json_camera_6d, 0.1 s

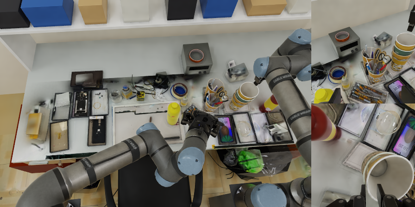R 507 -106 1138, -16 48 87, -84 39 -37, 20. L 192 49 948, 29 -42 86, 92 37 -13, 87. Camera 1220, 0 -42 -91
{"right": {"position": [0.507, -0.106, 1.138], "rotation": [0.517, 0.786, -0.339, -0.841, 0.394, -0.370], "gripper": 0.020}, "left": {"position": [0.192, 0.049, 0.948], "rotation": [0.269, -0.829, -0.490, 0.919, 0.374, -0.127], "gripper": 0.087}}

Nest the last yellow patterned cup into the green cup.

{"right": {"position": [0.510, -0.142, 1.059], "rotation": [0.517, 0.789, -0.333, -0.841, 0.397, -0.366], "gripper": 0.061}, "left": {"position": [0.192, 0.049, 0.948], "rotation": [0.269, -0.829, -0.490, 0.919, 0.373, -0.127], "gripper": 0.087}}
